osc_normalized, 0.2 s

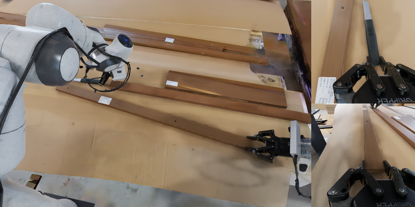R 421 -330 23, 14 89 -44, 99 -16 1, 49. L 636 400 18, 3 51 -86, 100 -6 0, 28. Camera 6 -20 812, 56 12 -82, 20 -98 -1

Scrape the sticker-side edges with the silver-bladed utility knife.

[0.000, 0.000, -0.002, 0.000, 0.000, 0.000, 0.80, 0.000, 0.000, 0.002, 0.000, 0.000, 0.000, 1.00]
